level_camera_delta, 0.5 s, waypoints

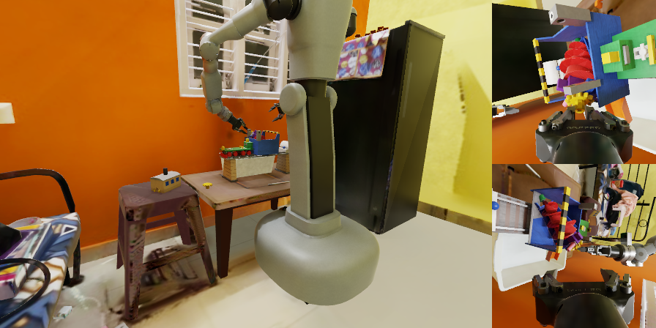R 177 70 1642, -74 52 -42, -37 -84 -39, 79. L 18 175 1535, 70 59 40, -59 79 -15, 18. Camera 450, 0 25 97, 100 -1 0

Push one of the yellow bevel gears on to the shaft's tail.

R500500500500500500501 L502502499500500500513
